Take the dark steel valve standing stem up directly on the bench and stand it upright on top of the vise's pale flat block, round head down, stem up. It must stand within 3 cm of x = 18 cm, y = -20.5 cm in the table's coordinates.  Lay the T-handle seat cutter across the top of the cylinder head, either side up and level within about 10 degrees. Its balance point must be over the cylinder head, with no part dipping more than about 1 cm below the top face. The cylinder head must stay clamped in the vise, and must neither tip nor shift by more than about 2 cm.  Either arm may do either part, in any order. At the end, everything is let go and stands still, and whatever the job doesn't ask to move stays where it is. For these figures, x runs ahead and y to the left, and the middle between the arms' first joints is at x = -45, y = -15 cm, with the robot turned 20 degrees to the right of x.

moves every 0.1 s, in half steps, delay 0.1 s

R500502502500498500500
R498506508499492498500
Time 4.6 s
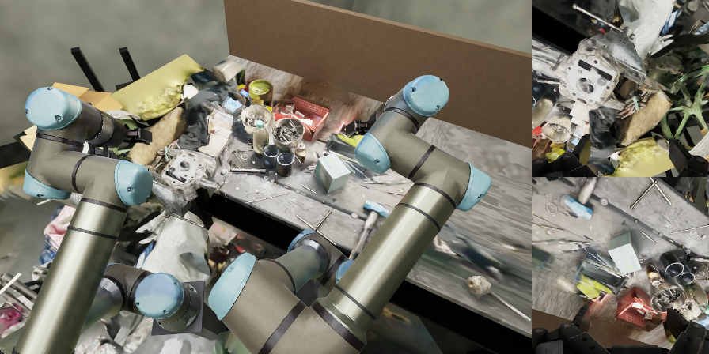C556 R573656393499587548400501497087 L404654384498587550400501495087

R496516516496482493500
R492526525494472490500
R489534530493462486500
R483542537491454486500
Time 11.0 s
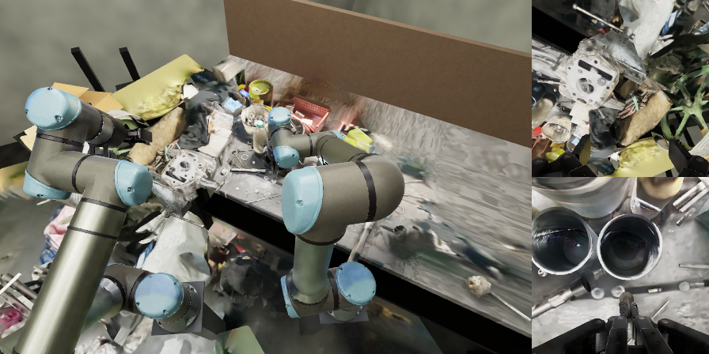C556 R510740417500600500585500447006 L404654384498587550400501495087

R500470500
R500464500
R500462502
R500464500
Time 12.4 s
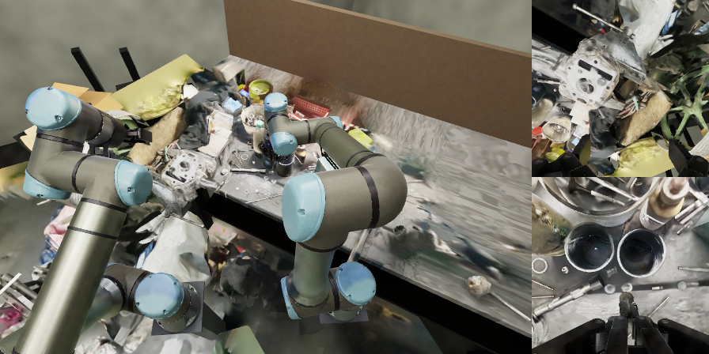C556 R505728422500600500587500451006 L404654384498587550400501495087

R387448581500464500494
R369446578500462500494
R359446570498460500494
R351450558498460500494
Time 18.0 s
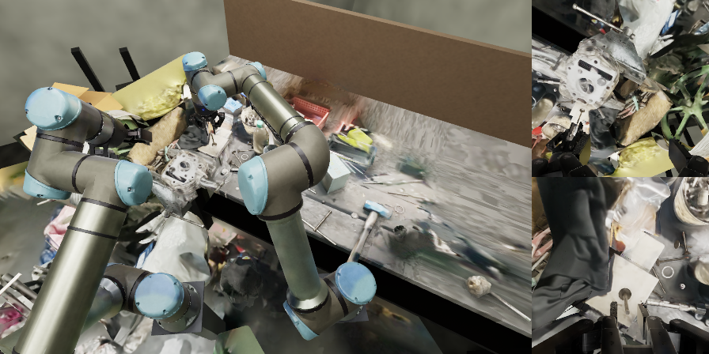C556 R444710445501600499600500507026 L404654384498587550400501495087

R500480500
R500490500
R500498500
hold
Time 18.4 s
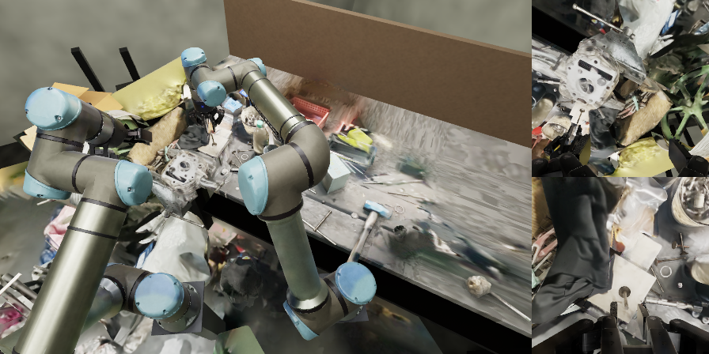C556 R444706445500600500600500507026 L404654384498587550400501495087

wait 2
R512492484
R536480459
R547474447
R532482466
R511494490
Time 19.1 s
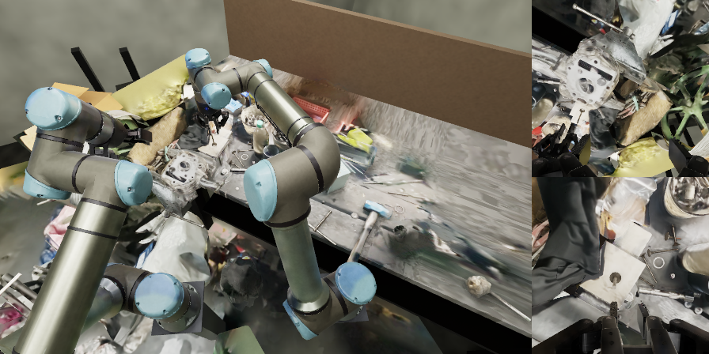C556 R449703438500600500600500507026 L404654384498587550400501495087

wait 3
R508502502500502500500
R526504504500504500500
R554506504500508500500
R583506503500512500500
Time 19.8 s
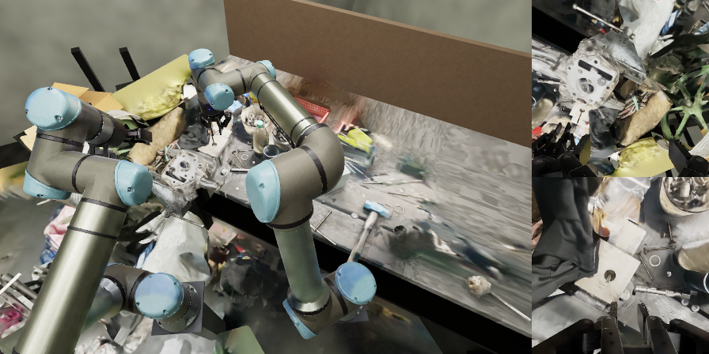C556 R453704438500600500600500506026 L404654384498587550400501495087

R611510501500516500500
R632514496500520500500
R651520486500522500500
R665528470500524500500
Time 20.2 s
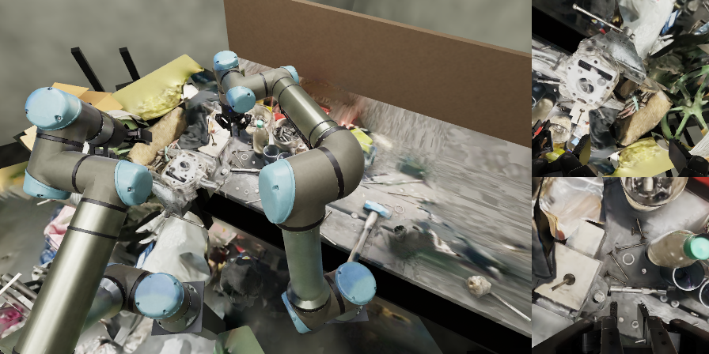C556 R473706438500600499600500495026 L404654384498587550400501495087

R674534456500526500500
R677542438500528500500
R676548422502530500500
R668556405502530500500
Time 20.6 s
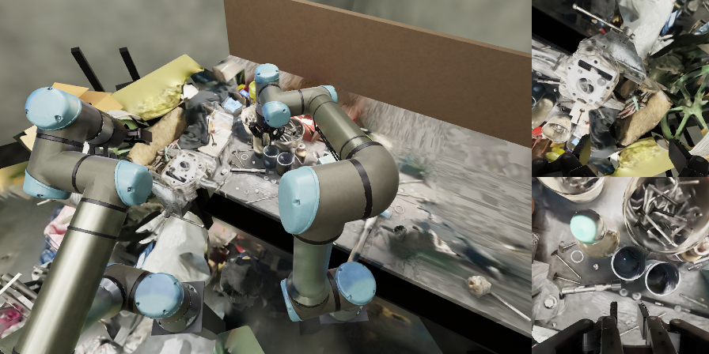C556 R504713430500600499598499479026 L404654384498587550400501495087

R659562391502532500500
R641568381500530500500
R624574371500530500500
R607578367500530500500
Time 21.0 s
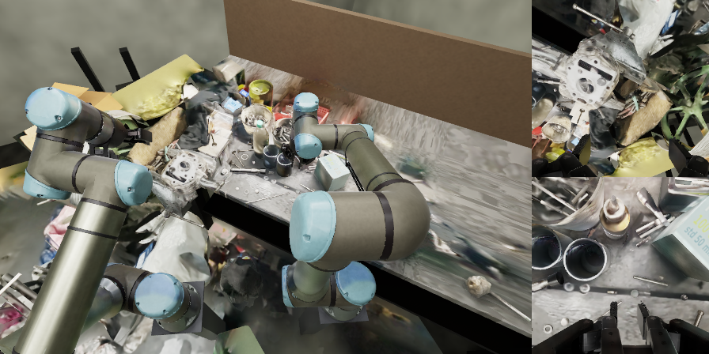C556 R532724410500600500592500460026 L404654384498587550400501495087

R588578367500528500500
R569578370500526500500
R552574381500524500500
R537570392500522500500
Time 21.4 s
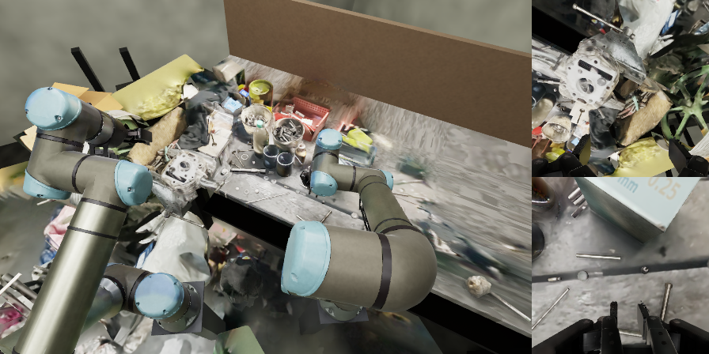C556 R547738386500600500584500445026 L404654384498587550400501495087

R526560407500518500500
R516550424500514500500
R511538443500512500500
R506524466500508500500
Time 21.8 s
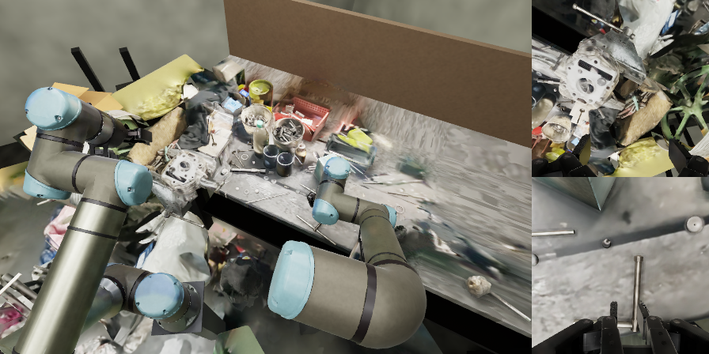C556 R552749370500600500577500436026 L404654384498587550400501495087

R501512486
R499504496
hold
hold
